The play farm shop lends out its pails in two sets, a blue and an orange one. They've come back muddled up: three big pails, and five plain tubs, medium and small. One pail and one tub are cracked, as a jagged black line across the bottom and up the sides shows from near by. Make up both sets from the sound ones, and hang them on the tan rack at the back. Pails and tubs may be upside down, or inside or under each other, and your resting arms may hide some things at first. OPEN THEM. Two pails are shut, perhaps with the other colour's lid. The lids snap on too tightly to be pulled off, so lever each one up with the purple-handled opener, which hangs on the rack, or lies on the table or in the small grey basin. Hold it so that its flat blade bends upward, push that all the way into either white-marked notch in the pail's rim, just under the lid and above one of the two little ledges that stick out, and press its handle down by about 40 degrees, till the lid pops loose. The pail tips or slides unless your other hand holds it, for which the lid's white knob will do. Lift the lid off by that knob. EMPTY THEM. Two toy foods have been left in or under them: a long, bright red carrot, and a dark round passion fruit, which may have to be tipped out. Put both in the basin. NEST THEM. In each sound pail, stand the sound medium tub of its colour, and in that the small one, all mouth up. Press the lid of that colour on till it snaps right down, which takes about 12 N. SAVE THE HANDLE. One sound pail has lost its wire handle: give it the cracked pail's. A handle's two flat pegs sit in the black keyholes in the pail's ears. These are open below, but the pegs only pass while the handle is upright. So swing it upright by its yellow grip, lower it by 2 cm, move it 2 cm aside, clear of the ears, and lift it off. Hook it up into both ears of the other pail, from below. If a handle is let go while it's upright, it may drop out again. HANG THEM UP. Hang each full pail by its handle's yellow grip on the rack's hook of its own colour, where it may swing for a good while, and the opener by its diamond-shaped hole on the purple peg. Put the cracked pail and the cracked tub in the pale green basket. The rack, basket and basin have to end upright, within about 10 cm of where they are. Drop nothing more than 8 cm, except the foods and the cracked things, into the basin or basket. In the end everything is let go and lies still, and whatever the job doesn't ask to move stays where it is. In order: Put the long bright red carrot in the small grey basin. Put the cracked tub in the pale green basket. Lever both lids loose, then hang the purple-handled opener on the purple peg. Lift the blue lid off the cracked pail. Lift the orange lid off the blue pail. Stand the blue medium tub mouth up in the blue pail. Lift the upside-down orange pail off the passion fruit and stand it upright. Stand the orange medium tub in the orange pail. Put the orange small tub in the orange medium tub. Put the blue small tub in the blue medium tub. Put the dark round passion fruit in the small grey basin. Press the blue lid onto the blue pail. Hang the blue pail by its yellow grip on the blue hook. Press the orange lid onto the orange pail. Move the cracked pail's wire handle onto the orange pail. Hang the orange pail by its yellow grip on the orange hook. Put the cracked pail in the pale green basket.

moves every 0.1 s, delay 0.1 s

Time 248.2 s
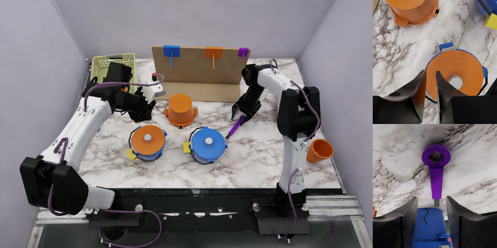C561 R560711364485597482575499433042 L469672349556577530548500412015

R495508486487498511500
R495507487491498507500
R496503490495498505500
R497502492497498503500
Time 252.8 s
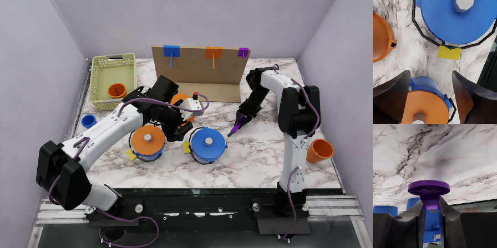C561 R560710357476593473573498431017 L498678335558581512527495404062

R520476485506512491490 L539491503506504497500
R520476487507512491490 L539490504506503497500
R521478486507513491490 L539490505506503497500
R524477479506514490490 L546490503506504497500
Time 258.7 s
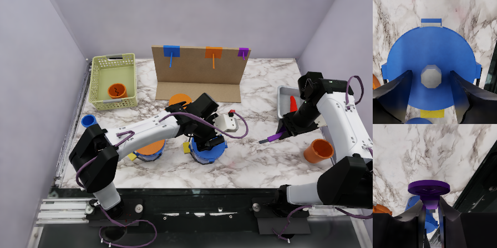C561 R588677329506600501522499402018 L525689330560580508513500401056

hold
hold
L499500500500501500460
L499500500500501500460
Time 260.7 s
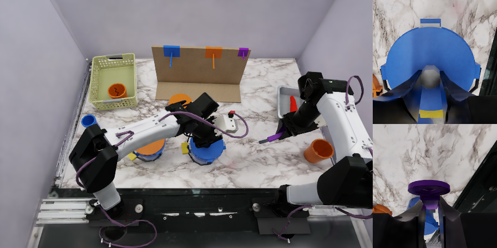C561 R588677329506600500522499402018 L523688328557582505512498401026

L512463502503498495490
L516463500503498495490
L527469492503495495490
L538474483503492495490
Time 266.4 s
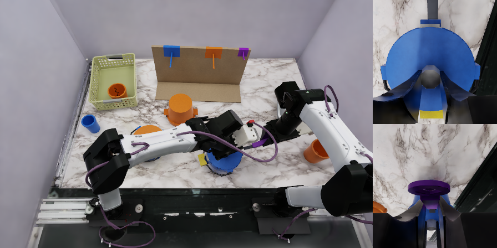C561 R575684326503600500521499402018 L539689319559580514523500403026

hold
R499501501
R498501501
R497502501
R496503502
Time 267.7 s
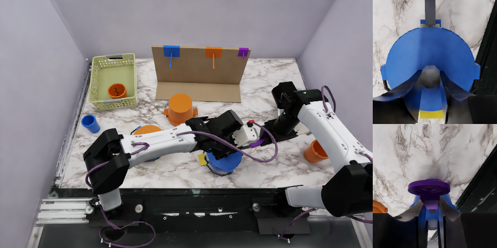C561 R573684326503600500521500402018 L539689319559580514523500403026

R500508500
R500507501
R500506501
R500505502
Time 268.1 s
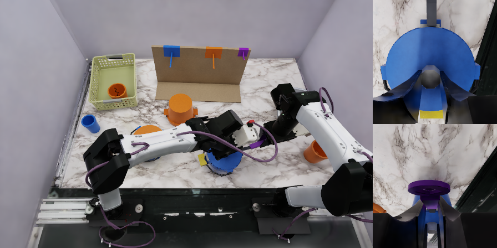C561 R573686326503600500521499402018 L539689319559580514523500403026

R500504501
R500503501
R500502501
hold
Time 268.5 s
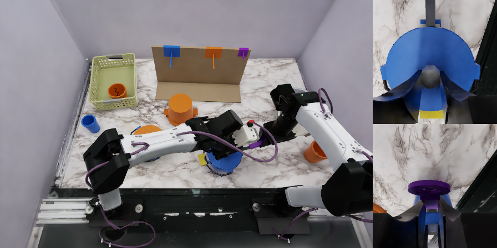C561 R573687326503600500521500402018 L539689319559580514523500403026

hold
hold
hold
hold
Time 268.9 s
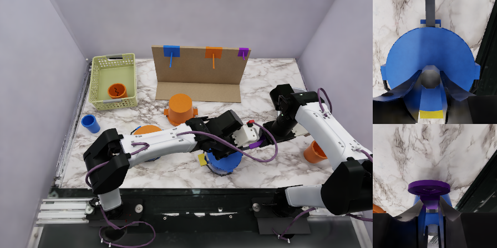C561 R573687326503600499521499402018 L539689319559580514523500403026

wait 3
R499501500500500501490
R498502499
R495503499499500503490
R492504498499500504490
R492503498499500504490
R490503498499500505490
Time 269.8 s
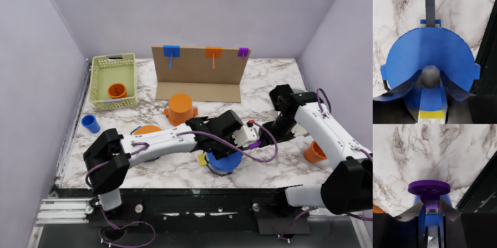C561 R572688326502600499521499402018 L539689319559580514523500403026

R489502497499500506490
R489502497498500506490
R490502497498500506490
R492501498499501505490
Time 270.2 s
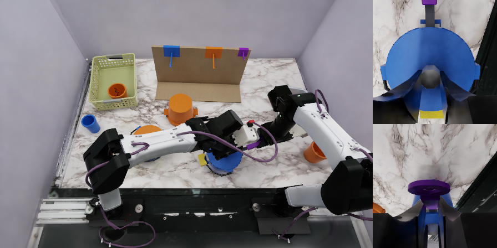C561 R571689326499600499522499402018 L539689319559580514523500403026

R493501498499501504490
R495500498499501503490
R495500498
R496500498
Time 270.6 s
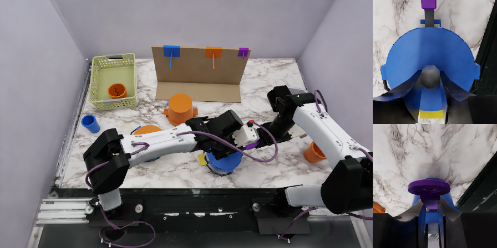C561 R570689326498600498521499402018 L539689319559580514523500403026

R496500498
R497500499
R497500499
R497500499
R497500499
R497500499
R498500499
R498500499
R499502499499500504490
R501503500499500506490
R502506500498500511490
R501508500497498514490
R501509500497497516490
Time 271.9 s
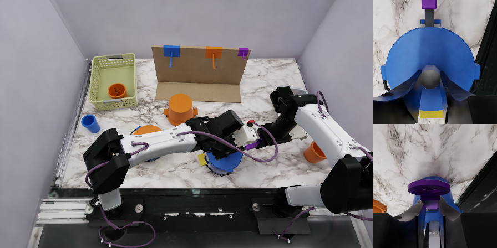C561 R570690326490599497519499402018 L539689319559580514523500403026

R500509501497497517490
R499510501497497517490 L499500500
R498510500497497517490 L498499500
R497511500497497517490 L497500499
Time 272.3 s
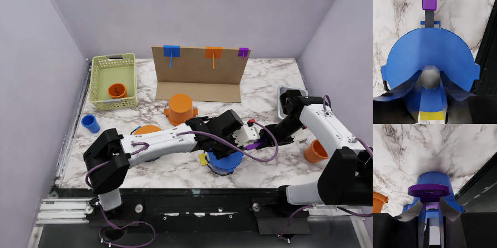C561 R571693326475596494519498402018 L540688319560579514524499403026

R497511499497497518490 L497499499
R496510500497497518490 L497499499
R495510500498496518490 L496499499
R495508500499496515490 L496499499
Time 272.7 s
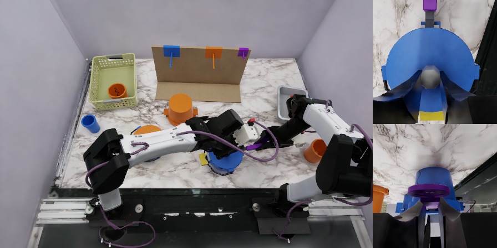C561 R571695326459590489518497402018 L540688320560578514524500403026

R495507500500496512490 L496500499
R496504500501497508490 L496500498
R496502499501497505490 L496501498
R496501499501498504490 L495501498
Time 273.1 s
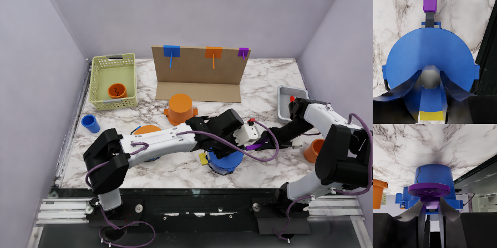C561 R571697326451587489519498402018 L540687320560578515524500403026

R496501499500498503490 L495501498
R496501499500498503490 L495497498
R496501498500498503490 L496493498
R497501498500498503490 L496489498
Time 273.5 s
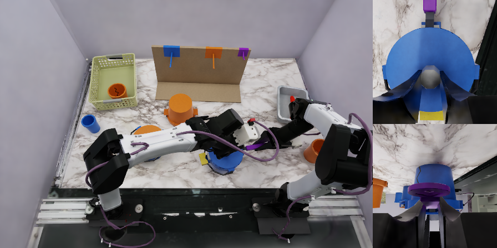C561 R571697326451586489520499402018 L540687320560579515524501403026

R497501498 L496487497
R499501499 L497485498
L498483499
L499483499
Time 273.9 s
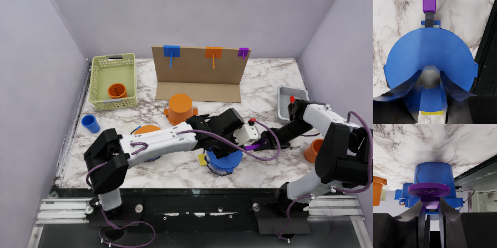C561 R569697326448585488520499402018 L539687320558580514523500403026

L499481499
L499479499
L498480499
L499482499
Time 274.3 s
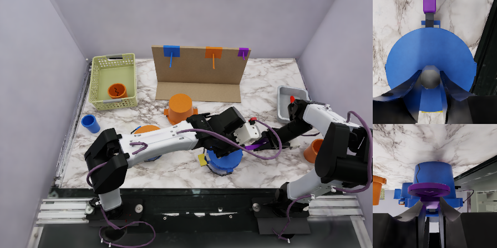C561 R569697326448585488521499402018 L539685319557581514524500403026

L499484499
L499485499
L499485499
L499485499
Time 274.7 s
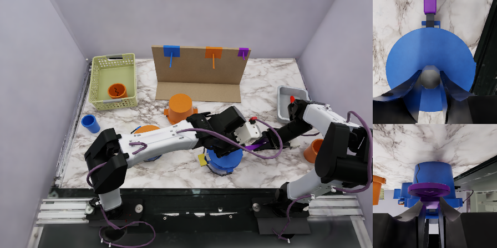C561 R569697326448585488521500402018 L539684320557581514524500403026

L499486499
L499489499
L499491499
L499492499
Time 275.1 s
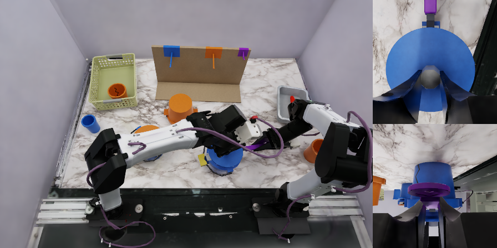C561 R570697326449585488521499402018 L539683319557581514524500403026

L500491499
L500492500
L501493500
L501497500
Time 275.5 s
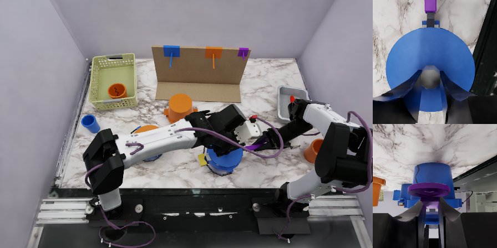C561 R570697326449585488521499402018 L539681319558580514523500403026

hold
hold
hold
hold
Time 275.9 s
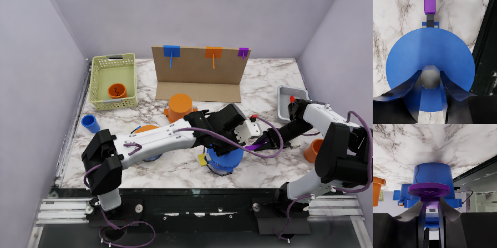C561 R570697326449585488521499402018 L539681319559580514523500403026

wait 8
L492492503501500502490
L484483505501500504490
L466471508502501507490
L449460511502500509490
L440461510501501509490
L438468506500501509490
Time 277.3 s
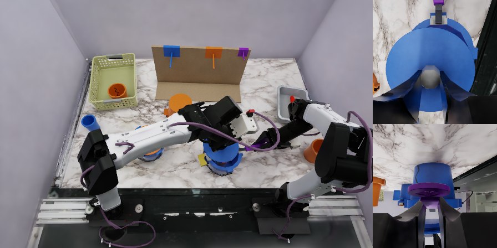C561 R570697326449585488521499402018 L530672324555582516523504403026

L441478502499502510490
L457492497498503509490
L458496496497503509490
L457496497497503507490
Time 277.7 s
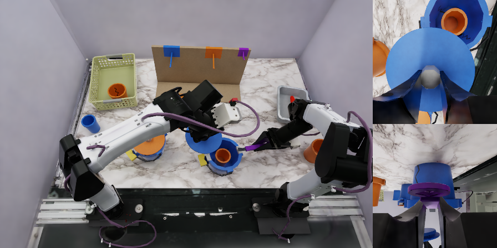C561 R570697326449585488521499402018 L517666326551584517523506403026

L449495499497502507490
L457496498497502506490
L455502494496503507490
L454509492494503508490
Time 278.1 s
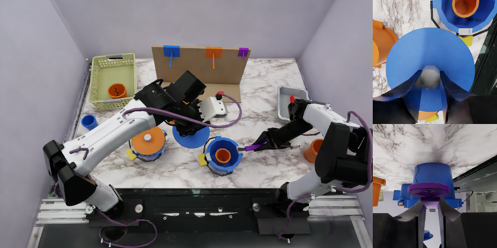C561 R570697326449585488521499402018 L506661330550584519523509403026

L448512493493503509490
L456511493494502508490
L457509492494503507490
L457511490494504506490
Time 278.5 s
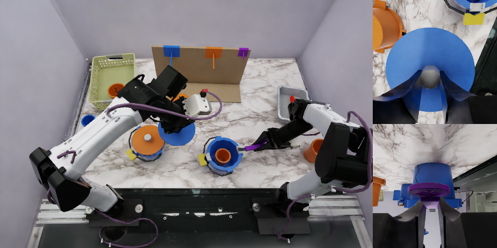C561 R570697326449585488521499402018 L494661332547586519523509403026

L450513490492504506490
L458512490493503506490
L460512488493504505490
L460514487492505504490
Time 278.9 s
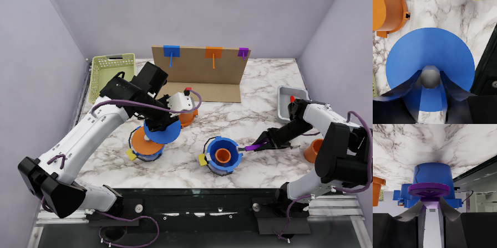C561 R570697326449585488521499402018 L482662333544588519523509403026

L452517487491504504490
L461514488492503504490
L463515485492505503490
L464516484491506502490
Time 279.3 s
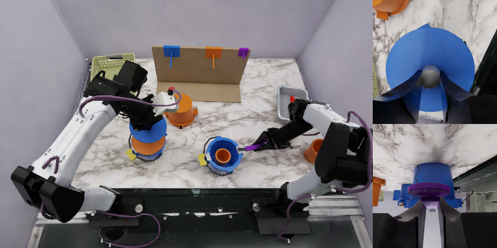C561 R570697326449585488521499402018 L470663335543589518522509403026

L456519484490505501490
L465516484490504502490
L468517482490505501490
L469518481490506499490
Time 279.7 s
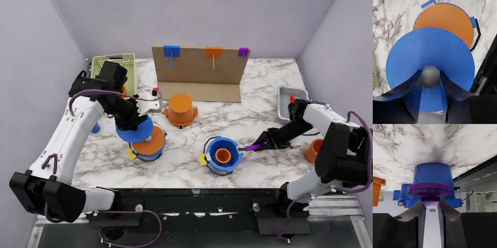C561 R570697326449585488521499402018 L458666336541590517522508403026

L461521481490505498490
L469519481490504499490
L474520481490506498490
L475522481490506496490
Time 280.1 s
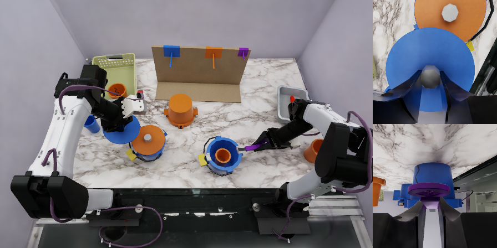C561 R570697326449585488521499402018 L446669336540590517521509403026

L467526482489505495490
L474524482488503495490
L479527483488505494490
L480529483489505493490
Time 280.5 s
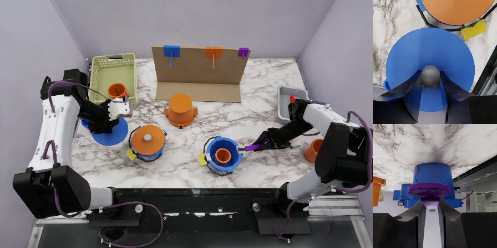C561 R570697326449585488521499402018 L434673337540590517521509403026

L474533483489504491490
L481528483489503492490
L487531486490504491490
L490534489492504490490
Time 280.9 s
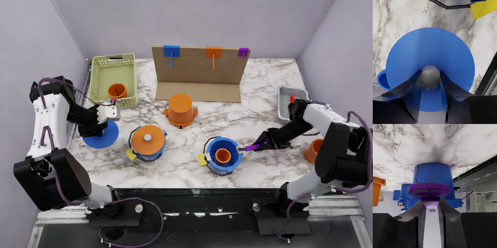C561 R570697326449585488521499402018 L424679336542590515521506402026

L485541492493502488490
L489534492493500489490
L502537497495501489490
L514538501497501488490
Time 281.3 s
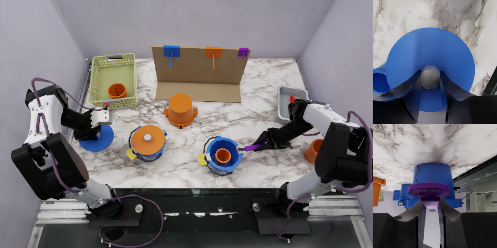C561 R570697326449585488521499402018 L416688337545588514522505402026

L520542503496500487490
L525542503496499487490
L528536502496499489490
L530528499496498490490
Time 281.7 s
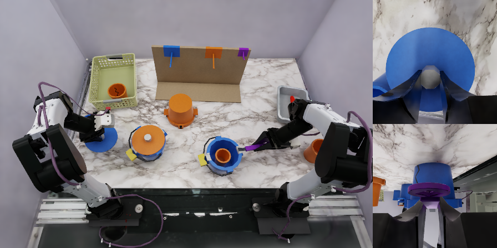C561 R570697326449585488521499402018 L419699341550585516520506402026

L526525496495497491490
L521524493493497491490
L517521489492497491490
L515519487491497492490
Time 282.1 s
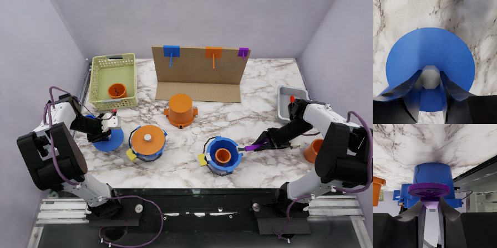C561 R570697326449585488521499402018 L422704344551584519520510402026

L515518485491497492490
L515518483490498492490
L516519483490498492490
L516519482489498491490
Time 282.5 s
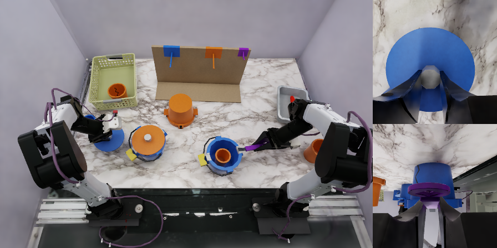C561 R570697326449585488521499402018 L422706344551584520520511403026

L516519482489498491490
L516515482489498492490
L516513482490498492490
L516510481490498492490
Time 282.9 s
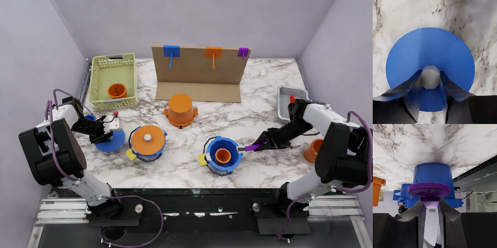C561 R570697326449585488521499402018 L422708345551584520520511403026

L516510481489498492490
L516509481489498492490
L516509480489498492490
L515508481490498492490
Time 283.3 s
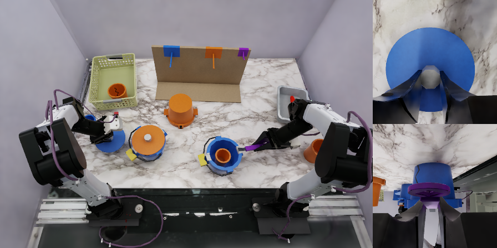C561 R570697326449585488521499402018 L423709344552583519521509403026

L512505484492499494490
L508501490495499496490
L504500495497500498490
L501500498
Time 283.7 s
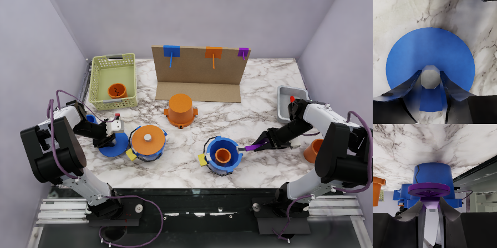C561 R570697326449585488521499402018 L426711340557581514523501403026

L500500499
hold
L498499502
L498499502
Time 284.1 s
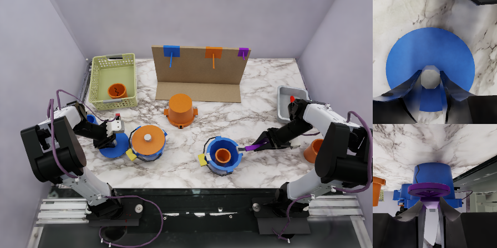C561 R570697326449585488521499402018 L426711339557581513523499403026

L498499502
L498499502
L498499502
L498499502
L498499502
L498499502
L498499502
L498499502
L498499502
L499499502
L499499502501500501525
L499499502501500501525
L498499502501500501524
L499499502
L499499502
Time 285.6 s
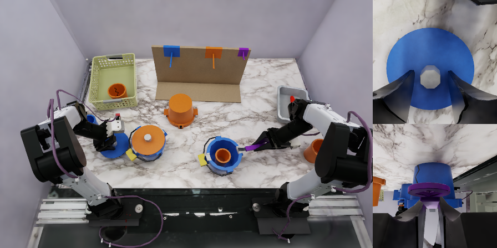C561 R570697326449585488521499402018 L426711339557581513523499403050

L499499502
L499499502
L499499502
L499499501
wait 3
R502497500 L499494501
R504494501 L499489500
R508489501 L499479500
R510486500 L501472497
R507477502500499496490 L508461493497497499513
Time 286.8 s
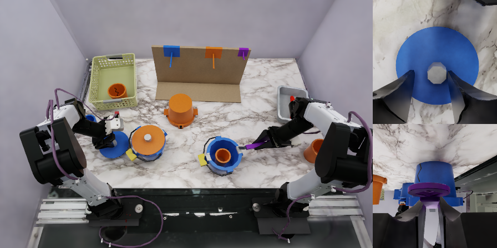C561 R571695328449585490521501402018 L425706342556581516523504403050

R501471503500497492490 L515452489496493498513
R489471507501495488490 L525452486495490497509
R479477509501495485490 L532456485494488496500
R473484510499496484490 L536463484493486495500
